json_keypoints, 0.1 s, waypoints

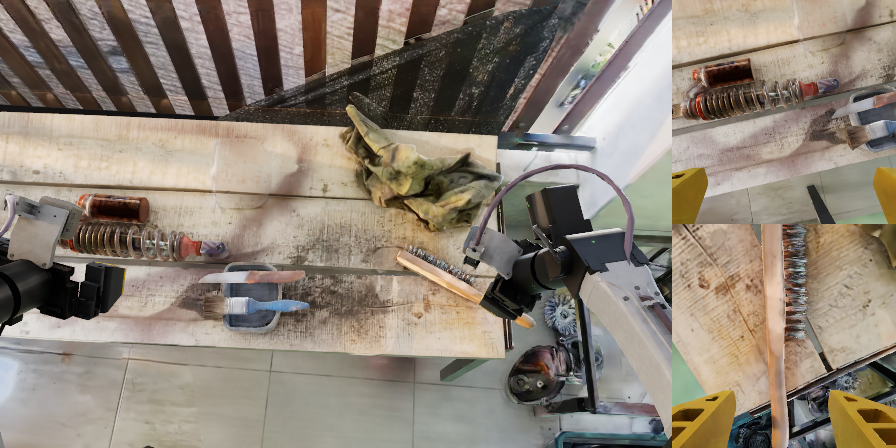R 301 -221 96, 13 27 -95, 87 -50 -2, 53. L 279 368 266, 54 -15 -83, -26 -97 0, 94. Camera 69 18 904, 38 2 -92, 0 -100 -2
{"right": {"points": [285.3, -253.5, 210.3, 269.4, -202.7, 96.6, 332.7, -239.4, 95.0]}, "left": {"points": [214.0, 385.2, 365.7, 264.5, 312.7, 266.6, 293.7, 422.8, 266.3]}}

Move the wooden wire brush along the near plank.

{"right": {"points": [278.9, -255.8, 200.3, 265.1, -202.9, 87.3, 329.6, -239.2, 86.7]}, "left": {"points": [214.1, 386.4, 365.4, 264.7, 312.4, 267.3, 294.4, 422.5, 265.9]}}
